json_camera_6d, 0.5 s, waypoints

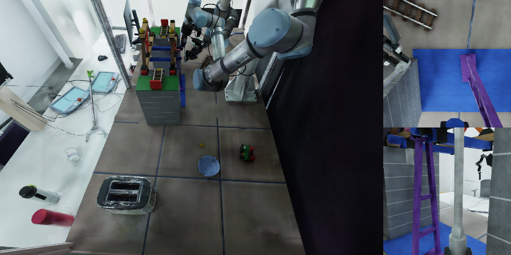R -51 -598 1435, -68 68 -27, -72 -57 38, 20. L -77 -597 1228, -32 53 78, 2 83 -55, 20. Camera 1019, 1 -57 -82
{"right": {"position": [-0.051, -0.598, 1.435], "rotation": [-0.110, -0.456, -0.883, -0.724, -0.573, 0.385], "gripper": 0.020}, "left": {"position": [-0.077, -0.597, 1.228], "rotation": [0.946, 0.161, 0.281, 0.023, 0.832, -0.555], "gripper": 0.020}}

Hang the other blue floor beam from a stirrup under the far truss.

{"right": {"position": [-0.051, -0.598, 1.434], "rotation": [-0.110, -0.455, -0.884, -0.724, -0.573, 0.385], "gripper": 0.000}, "left": {"position": [-0.085, -0.596, 1.228], "rotation": [0.946, 0.162, 0.280, 0.022, 0.831, -0.555], "gripper": 0.000}}
